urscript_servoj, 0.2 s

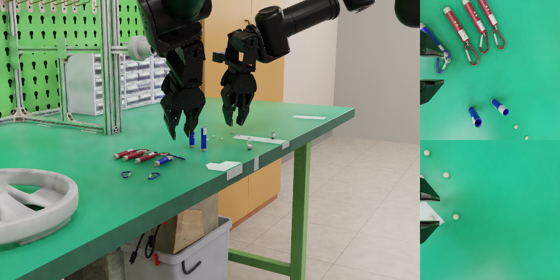R joints -64 -30 94 -79 -151 1 -67, 504 -135 44, 15 -6 -99, -53 -85 -3, 26. L joints -63 53 -87 -97 90 44 14, 473 174 71, 34 -33 -88, -57 -82 9, 30. Camera -173 1087 297, 51 -83 -22, -85 -53 0
servoj([-1.1226, -0.5316, 1.6490, -1.3807, -2.6275, 0.0241, -1.1757]) # right
rq_move(194) # right
servoj([-1.0943, 0.9164, -1.5265, -1.6892, 1.5784, 0.7625, 0.2492]) # left
rq_move(185) # left

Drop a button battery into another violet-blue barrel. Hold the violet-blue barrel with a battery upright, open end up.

servoj([-1.1252, -0.4712, 1.6170, -1.1414, -2.7574, 0.1664, -1.1670]) # right
servoj([-1.0109, 0.9795, -1.5508, -1.7617, 1.4197, 0.5676, 0.1410]) # left
rq_move(183) # left
